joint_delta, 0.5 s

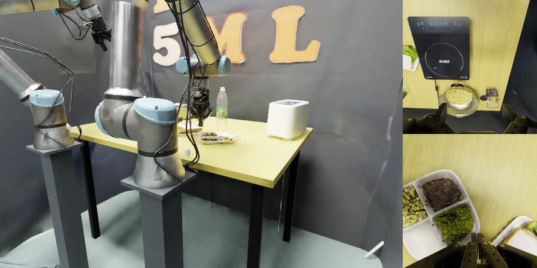R joints 92 -80 121 -130 -90 -12, 463 -155 67, 0 0 -100, -24 97 0, 4. L joints 73 -126 111 -104 -83 -16, 381 361 424, 49 -2 -87, -1 100 -3, 88. Camera -479 -763 311, 81 52 -25, 54 -84 0

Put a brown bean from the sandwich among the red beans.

R370437648414500370496
